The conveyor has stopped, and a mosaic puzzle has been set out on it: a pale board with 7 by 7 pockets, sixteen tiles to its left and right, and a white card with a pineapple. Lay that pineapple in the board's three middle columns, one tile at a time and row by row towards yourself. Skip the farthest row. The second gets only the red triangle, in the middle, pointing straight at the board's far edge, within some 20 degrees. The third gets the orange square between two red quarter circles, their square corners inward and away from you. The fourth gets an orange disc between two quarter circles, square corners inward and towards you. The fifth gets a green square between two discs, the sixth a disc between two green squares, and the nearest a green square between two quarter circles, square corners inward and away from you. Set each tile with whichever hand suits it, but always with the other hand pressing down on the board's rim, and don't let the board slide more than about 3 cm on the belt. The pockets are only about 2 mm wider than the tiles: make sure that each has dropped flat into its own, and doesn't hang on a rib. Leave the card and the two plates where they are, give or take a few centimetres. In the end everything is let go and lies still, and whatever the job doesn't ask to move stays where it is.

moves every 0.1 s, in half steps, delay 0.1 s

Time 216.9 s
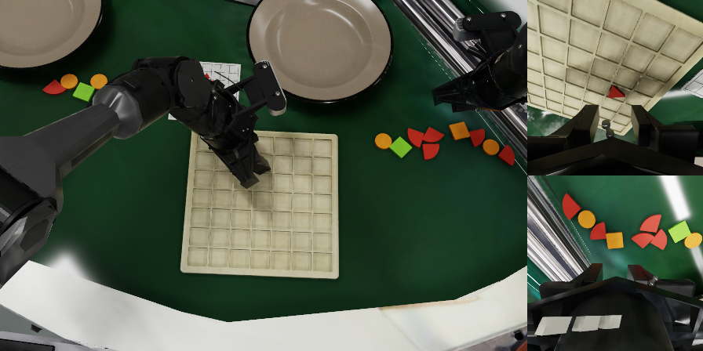C568 R588699355500599516401503483031 L510707338548588499468518593035

R498508498488486498500 L479502497471454498500
R497498494494494499500 L479504495472456500505
R497494494 L481504494472456500505
R497494494 L481504494472456500505
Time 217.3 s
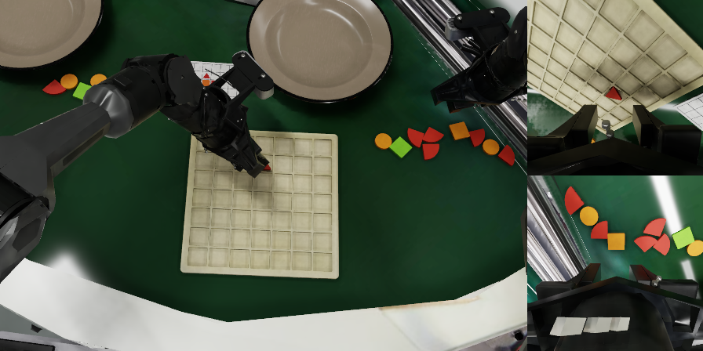C568 R588701357499599511403502476034 L508706339549587500447530579039

R497496492 L481504494472456500500
R497496492 L481504494472456500500
R497496492 L481506494471456498500
R497496492 L481506492471456498505
